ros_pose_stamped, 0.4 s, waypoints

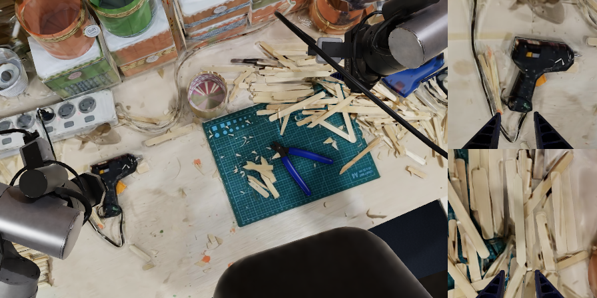R 445 -288 77, 23 35 -91, 94 -32 12, 28. L 342 228 130, 27 -8 -96, 15 -98 12, 31. Camera 152 31 1119, 19 -6 -98, -30 -95 0
right_pose: {position: {x: 0.4450, y: -0.2884, z: 0.0767}, orientation: {x: -0.788, y: -0.576, z: -0.202, w: 0.074}}
right_gripper: {position: 0.0277}
left_pose: {position: {x: 0.3424, y: 0.2285, z: 0.1299}, orientation: {x: 0.987, y: 0.082, z: 0.132, w: 0.050}}
left_gripper: {position: 0.0312}

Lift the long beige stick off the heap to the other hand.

right_pose: {position: {x: 0.4503, y: -0.2902, z: 0.0738}, orientation: {x: -0.783, y: -0.587, z: -0.191, w: 0.079}}
right_gripper: {position: 0.0270}
left_pose: {position: {x: 0.3434, y: 0.2291, z: 0.1309}, orientation: {x: 0.986, y: 0.096, z: 0.127, w: 0.053}}
left_gripper: {position: 0.0301}
